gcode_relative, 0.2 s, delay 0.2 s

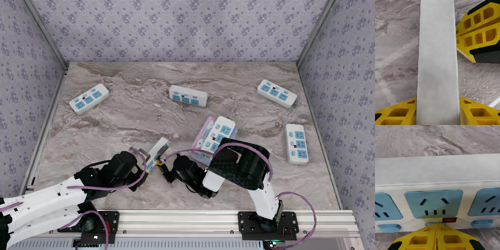R 219 73 19, 55 73 -41, 80 -60 0, 0. L 171 141 51, 51 -36 -78, -59 -81 -1, 29. Camera -172 -30 932, 52 0 -85, 0 -100 0

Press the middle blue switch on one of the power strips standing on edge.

T1 G91 G1 X0.4 Y0.4 Z0.2
T2 G91 G1 X-0.4 Y0.0 Z0.0 A0.0 B0.0 C0.0 S20.9
